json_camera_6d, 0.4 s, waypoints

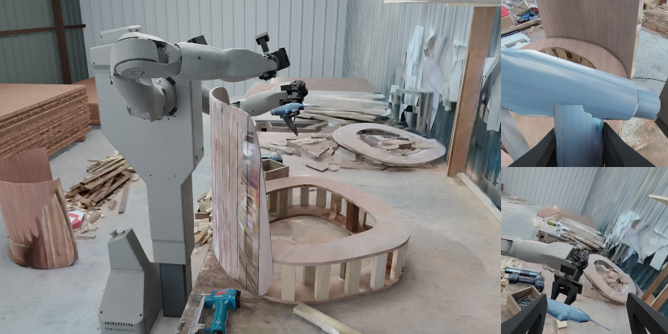R 93 -392 1619, 21 -34 91, 91 -28 -32, 64. L 152 -222 1916, -38 67 -64, -87 -1 50, 35. Camera 881, 0 -94 -34
{"right": {"position": [0.093, -0.392, 1.619], "rotation": [-0.365, -0.896, -0.252, 0.907, -0.280, -0.316], "gripper": 0.064}, "left": {"position": [0.152, -0.222, 1.916], "rotation": [-0.323, -0.745, -0.584, -0.869, -0.011, 0.495], "gripper": 0.035}}

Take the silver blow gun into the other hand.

{"right": {"position": [0.088, -0.387, 1.623], "rotation": [-0.365, -0.900, -0.239, 0.910, -0.291, -0.294], "gripper": 0.065}, "left": {"position": [0.161, -0.185, 1.969], "rotation": [-0.329, -0.620, -0.713, -0.889, -0.052, 0.455], "gripper": 0.000}}
